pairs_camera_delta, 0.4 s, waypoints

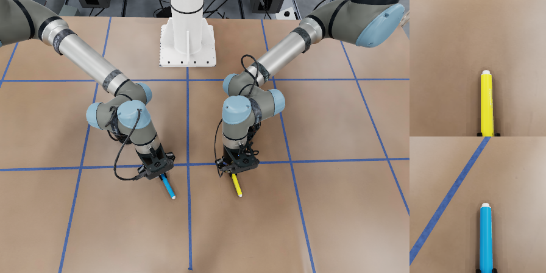R -153 142 803, 12 66 74, -86 44 -25, 14. L 104 132 820, 5 69 72, -96 23 -16, 14. Camera 812, 5 -41 -91

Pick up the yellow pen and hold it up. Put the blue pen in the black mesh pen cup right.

R: position x=+3 y=-13 z=-27 rotation rx=+5.1 ry=-2.8 rz=+1.5 grip=-14 | L: position x=+2 y=-12 z=-26 rotation rx=+5.6 ry=-1.5 rz=+1.0 grip=-14
